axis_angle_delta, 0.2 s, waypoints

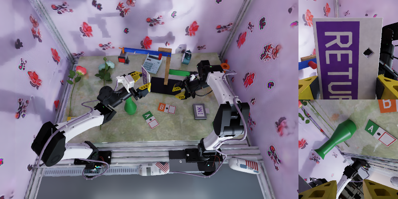R 280 -158 213, 1 81 -58, -56 -48 -67, 28. L 276 2 339, 50 -84 23, -85 -52 -5, 60. Camera -188 -22 942, 51 1 -86, -2 -100 -2

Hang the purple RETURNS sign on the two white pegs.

right position: -1.4 -3.6 -2.4; rotation: -0.89 -0.44 0.12 10.0; gripper: 2.7
left position: 2.2 -0.4 -1.5; rotation: -0.19 0.94 0.28 12.2; gripper: 5.0
